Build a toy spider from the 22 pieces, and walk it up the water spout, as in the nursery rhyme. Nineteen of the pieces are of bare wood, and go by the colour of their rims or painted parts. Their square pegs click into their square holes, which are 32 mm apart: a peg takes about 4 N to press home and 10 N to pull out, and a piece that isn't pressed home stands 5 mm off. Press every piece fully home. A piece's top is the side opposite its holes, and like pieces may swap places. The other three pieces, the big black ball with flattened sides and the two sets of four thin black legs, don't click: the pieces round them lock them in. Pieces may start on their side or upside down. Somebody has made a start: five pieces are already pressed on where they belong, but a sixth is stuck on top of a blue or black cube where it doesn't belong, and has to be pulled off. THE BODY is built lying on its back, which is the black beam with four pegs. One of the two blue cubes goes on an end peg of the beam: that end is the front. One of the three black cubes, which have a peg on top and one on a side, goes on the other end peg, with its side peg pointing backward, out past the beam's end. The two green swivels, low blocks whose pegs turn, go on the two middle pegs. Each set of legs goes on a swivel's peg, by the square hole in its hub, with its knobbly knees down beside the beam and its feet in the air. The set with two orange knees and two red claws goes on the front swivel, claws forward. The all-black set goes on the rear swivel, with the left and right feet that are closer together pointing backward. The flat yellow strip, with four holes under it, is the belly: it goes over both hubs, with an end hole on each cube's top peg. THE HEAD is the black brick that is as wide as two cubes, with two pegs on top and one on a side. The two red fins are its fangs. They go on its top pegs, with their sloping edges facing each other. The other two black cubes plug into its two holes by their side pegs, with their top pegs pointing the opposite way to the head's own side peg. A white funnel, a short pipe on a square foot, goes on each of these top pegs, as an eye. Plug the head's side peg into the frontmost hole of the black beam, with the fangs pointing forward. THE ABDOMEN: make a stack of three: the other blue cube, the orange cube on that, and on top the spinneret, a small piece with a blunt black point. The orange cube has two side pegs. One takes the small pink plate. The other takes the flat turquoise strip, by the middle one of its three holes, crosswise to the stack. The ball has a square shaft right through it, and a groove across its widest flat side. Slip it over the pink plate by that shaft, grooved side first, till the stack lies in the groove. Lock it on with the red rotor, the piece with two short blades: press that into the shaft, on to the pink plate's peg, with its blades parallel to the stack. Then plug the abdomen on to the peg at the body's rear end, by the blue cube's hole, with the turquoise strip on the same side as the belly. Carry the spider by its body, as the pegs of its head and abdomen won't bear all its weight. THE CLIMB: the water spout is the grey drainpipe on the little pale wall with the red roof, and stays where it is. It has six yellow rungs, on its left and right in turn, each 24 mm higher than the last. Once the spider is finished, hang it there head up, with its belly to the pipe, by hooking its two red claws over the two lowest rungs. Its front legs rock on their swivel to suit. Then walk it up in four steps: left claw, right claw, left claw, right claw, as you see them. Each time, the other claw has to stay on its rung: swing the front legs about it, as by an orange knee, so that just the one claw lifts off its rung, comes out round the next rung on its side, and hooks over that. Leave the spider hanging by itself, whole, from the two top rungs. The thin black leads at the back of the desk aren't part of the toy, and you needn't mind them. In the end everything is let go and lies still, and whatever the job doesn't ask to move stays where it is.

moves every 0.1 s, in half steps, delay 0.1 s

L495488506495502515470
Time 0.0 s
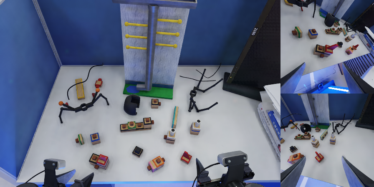C549 R556646314477529593597512520088 L458657305552542574583452470088

L491478513492504530470
L489468522491508537483
L486474522492510540500
L489478522489512541500
L488480524489512541500
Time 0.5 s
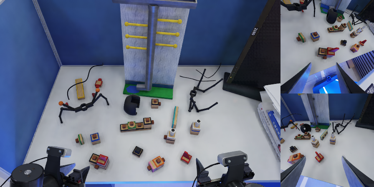C549 R556646314477529593597512520088 L456652309544559568590470468058

L488482526487514539500
L489484528486516538500
L489486528486516538500
L489490528486518538500
L489492528484520537500
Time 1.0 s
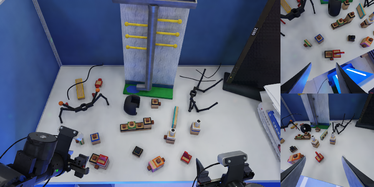C549 R556646314477529593597512520088 L455647317529579554591495459058

L491494529483520535500
L491498529481520534500
L489500528483522532500
L489502528481524531500
L489504528480524530500
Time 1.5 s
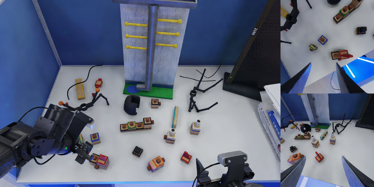C549 R556646314477529593597512520088 L454647325515591538582510444058

L489508528477524530500
L488510526477526530500
L486512525476526527500
L488514524476526527500
L487518521475528526500
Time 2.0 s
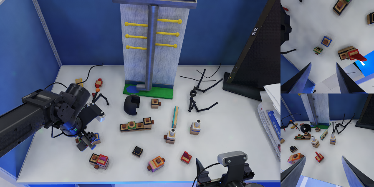C549 R556646314477529593597512520088 L453649333502598521568514429058

L486520519473528525500
L484520518473528522500
L484522518472528521500
L485522514470528519500
L485522508472526518500
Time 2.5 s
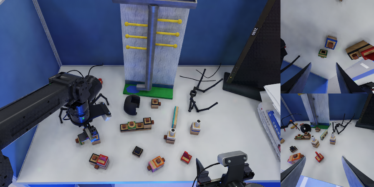C549 R556646314477529593597512520088 L451655340488599503550509414058

L486514501480520514500
L487510497487512509500
L488510495490508505500
L488512495493506505500
L490510496495504503500
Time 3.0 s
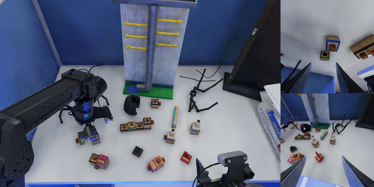C549 R556646314477529593597512520088 L449660342480598493539501408058

L491512495495504503500
L491512495493504505500
L491510495495504503500
L494502495
L495498496
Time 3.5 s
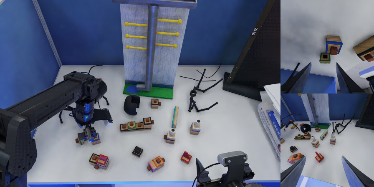C549 R556646314477529593597512520088 L448663343479597491537500407058

L495496493
L495496493
L495496493
L497496495
L497496495
L497496497
hold
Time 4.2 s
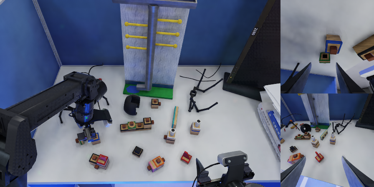C549 R556646314477529593597512520088 L448663342479597490537499407058

hold
hold
hold
L494512498
L490522496
L491520498
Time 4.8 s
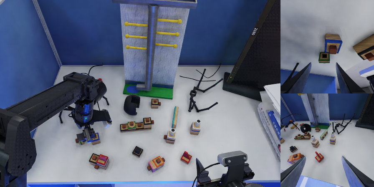C549 R556646314477529593597512520088 L447664341478597490537498407058

L494518500
L497516500
L496518502
L496516502
L497516500
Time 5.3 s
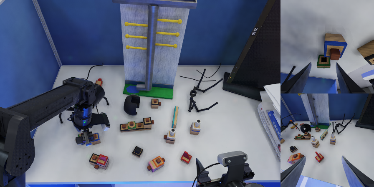C549 R556646314477529593597512520088 L445668341478597490537499407058

L497516500
L497516500
L498510499
L500506500
L500504500499500502460
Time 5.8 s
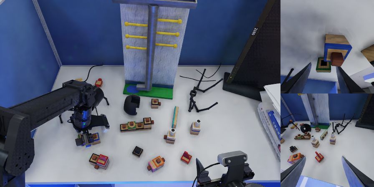C549 R556646314477529593597512520088 L445670341479597490537499407058

L500504500499500502460
L500504500499500502460
L501506498499500502471
L501506498500500500471
L501506498500500500471
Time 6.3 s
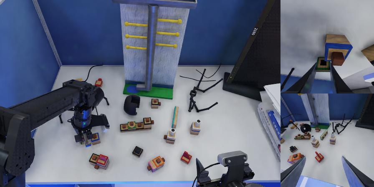C549 R556646314477529593597512520088 L445670341478597491536499407030

L501504498
L501504498
L501504498
L501504498
L501504498
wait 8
R485486511501498511470 L500482500
R469472521500498524470 L501460498
R460458528502498531483 L517440504504488493490
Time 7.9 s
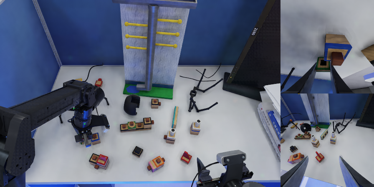C549 R555647315476530592597514520068 L445669341478597490536499407031

R457452532504498535500 L533428510509478489490
R468462522505498528500 L532438509509480489490
R465464525505496528500 L537450506510476488490
R458464530502496531500 L546454508512470484490
R450462536502494534500 L559456514515466479490
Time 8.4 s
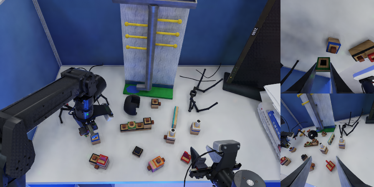C549 R547641321469526592592534521059 L452658343486599493550501413031

R449462538503494537500 L562462514514464478490
R449470535503494537500 L561468515512462476490
R449472535503494537500 L562470517511462475490
R452478535501494535500 L564470515508462475490
R450478533501492535500 L566468515507464474490
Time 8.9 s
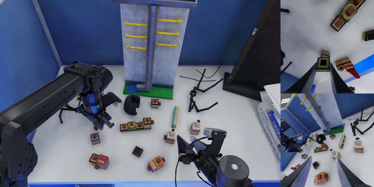C549 R535639330460520589579557523059 L467652347505600500574497432030

R450486531501492535500 L566472512505464473490
R452492528501492535500 L566472512502464473490
R456492533501494530500 L569468512501464472490
R459490538502496523500 L570466510499464470490
R475488526504496514500 L570468508496466470490
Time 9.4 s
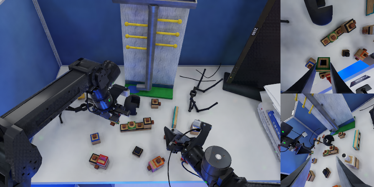C549 R526640337453514587565572524059 L480648348521598504586483452030

R491490508503498508500 L570466508496466470490
R497490500 L571464506495466469490
R499492502 L573462505493468468490
R499496502 L572460502489470467490
R499496502 L571458500488470468490
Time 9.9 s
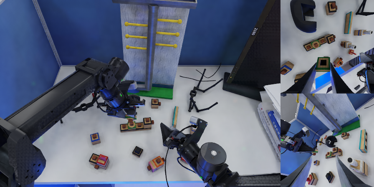C549 R523639339451511587562575525059 L496642349540591506590462477030

R500496500 L571458498485472468490
R500496500 L569456496485474468490
L545466500490484478490
L543474500490486478490
L542480497489484480490
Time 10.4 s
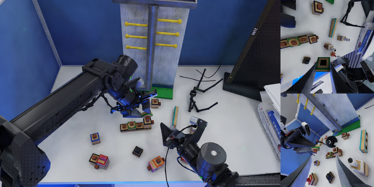C549 R523639339451511587562575525059 L509637348555583505583445500030

L545480494487486478490
L539486494490490481490
L530494496493492483490
L524496497495494488490
L521490497498496487490
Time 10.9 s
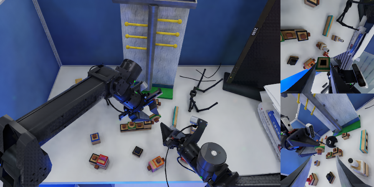C549 R523639339451511587561575525059 L516638346563577503576437514030

L520486499499496489490
L517488499499496489490
L520484499499496489490
L517482499501498490490
L513478500502500491490
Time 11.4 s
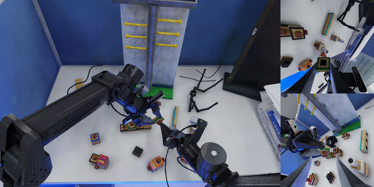C549 R523639339451511587561575525059 L519641345566575502573435520030

L507478501504500493490
L506478502504500493490
L506476502504500495490
L506474502505502494490
L503480503
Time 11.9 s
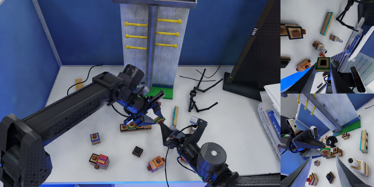C549 R523639339451511587561575525059 L520641345568574502572434520031

L502488501
L502494501
L500496503
L502496501
hold
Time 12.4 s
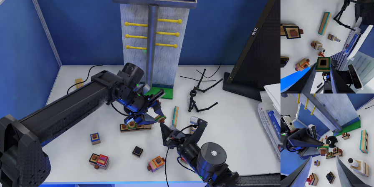C549 R523639339451511587561575525059 L520639345569573502571432519031

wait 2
R493496515
R486496525501502498500
R489500519
R494506516
R494506519
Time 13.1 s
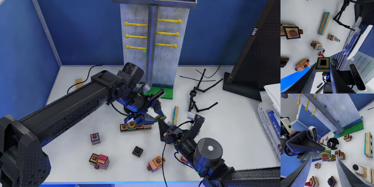C549 R521637342451509587561575526059 L520639345569573503571432519031

R493508518
R493508515
R496508510
R496508510
R495508512
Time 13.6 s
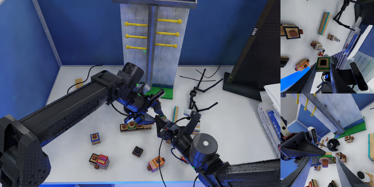C549 R519637346452509587561575526059 L520639345569573503571432519031

R494508513
R498506509
R500506503
R499504502500500497460
R499504502500500497460
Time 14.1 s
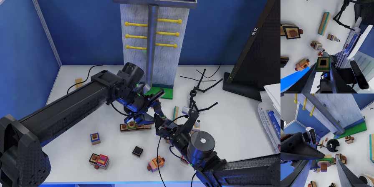C549 R518638347452510587561575526044 L520639345569573503571432518031

R500504500500500497460
R500504500500500497470
R500504500500500497470
R500504500498500499470
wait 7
L498498499500500500528
L500498497500500500528
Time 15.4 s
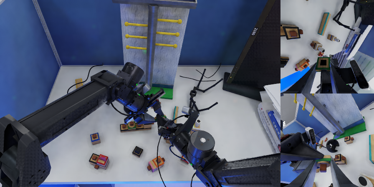C549 R518638348452510587562574525031 L520638346569572503571432518033

L484482497500500500523
R500492500 L467468498
R500492500 L449458498503500503500
R500492500 L438456502509500505500
R500494500 L449468501509500505500
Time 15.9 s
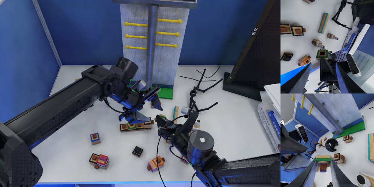C549 R519639348452512587563574524031 L515631345569572504571431517057

R500496500 L444478497513500509500
L434484493516500512500
L425478496521500513500
L422478496524500512500
L423484491523502517500
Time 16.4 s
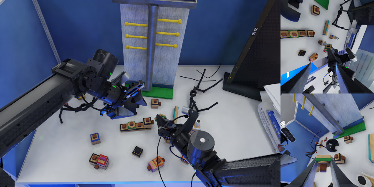C549 R519639348452511587562574525031 L501623343566574513574433507057

L424484487523502517500
R492492509497500500490 L424488484521502518500
R486482519492498501490 L422490483521502518500
R482480524487498502490 L422492480521502518500
R481486518484498500490 L422496477520502520500
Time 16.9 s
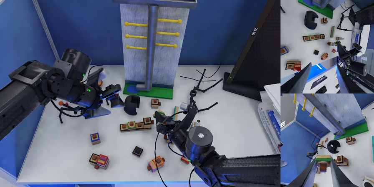C549 R517635350452512587561576524031 L483617339558577526581442493057

R484488515484498500490 L423498476519502521500
R486482517484500500490 L423500473519502521500
R492492509489500501490 L451504484511500515500
R492494509487500500490 L452508482510500516500
R487490512483498501490 L441512473511502520500
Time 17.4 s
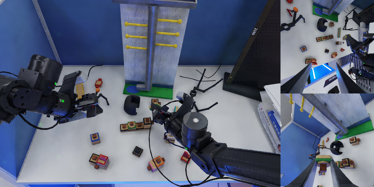C549 R514631354452519586560578516031 L469615333549579537587454484057

R484480515482498503490 L428506467516502524500
R484486515479500503490 L427510466516502524500
R484494515477500502490 L429516463515502526500
R483498517475500502490 L431518461513502527500
R480510517472500502490 L432520460513502527500
